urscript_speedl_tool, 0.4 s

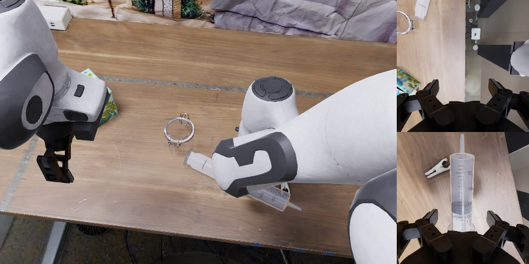R 125 807 408, 0 100 0, -48 0 -87, 85. L -222 583 334, 0 100 -2, -11 -2 -99, 85. Camera 885, 0 83 55, 100 0 0

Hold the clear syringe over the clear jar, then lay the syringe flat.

speedl(in_tool([0.002, 0.001, 0.064, -0.01, 0.00, 0.01]), a=5) # right
rq_move(0) # right
speedl(in_tool([0.000, 0.000, 0.000, 0.00, 0.00, 0.00]), a=5) # left
rq_move(0) # left
